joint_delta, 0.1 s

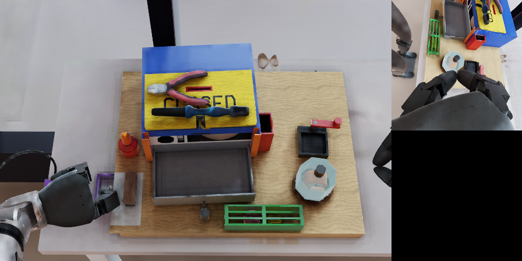R joints -1 -77 6 -5 22 5 3, 304 -245 189, 23 63 -74, 95 2 31, 0, tips -10 74 122, -9 82 120, -47 34 57. L joints -42 56 -84 47 71 -6 79, 306 208 20, 40 -13 -90, -3 -99 13, 18, tips 24 64 119, 27 89 124, 51 33 44. Camera 3 2 892, 45 3 -89, 4 -100 -1

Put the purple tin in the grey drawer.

Rt500500500i500500500 L504497499497500501495482t497509497i498493497m500500500
